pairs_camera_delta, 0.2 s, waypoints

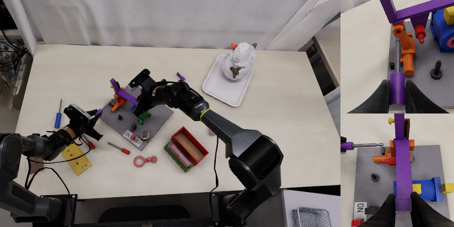R -104 -54 759, -54 1 84, 60 -70 39, 15. L -285 3 818, 39 -46 80, 77 64 0, 15. Camera 859, 11 -41 -91

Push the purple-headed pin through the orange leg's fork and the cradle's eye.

R: position x=-1 y=-1 z=+0 rotation rx=+0.3 ry=-0.1 rz=+0.2 grip=-15 | L: position x=+0 y=+0 z=+0 rotation rx=+0.0 ry=+0.0 rz=+0.1 grip=-15
